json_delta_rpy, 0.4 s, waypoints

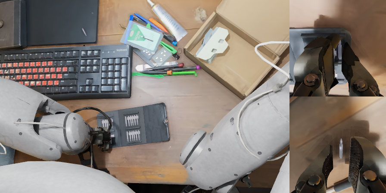R 145 -183 13, -1 0 -100, 53 85 0, 16. L 183 119 15, 0 0 -100, -16 99 0, 2. Camera 152 -201 854, 17 23 -96, 5 -97 -23

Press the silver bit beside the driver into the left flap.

{"right": {"position": {"x": 0.0, "y": 0.0, "z": -2.0}, "rotation": {"roll": 0.0, "pitch": -0.5, "yaw": -0.3}, "grip": 0.00}, "left": {"position": {"x": -0.2, "y": 0.0, "z": -0.6}, "grip": 0.00}}
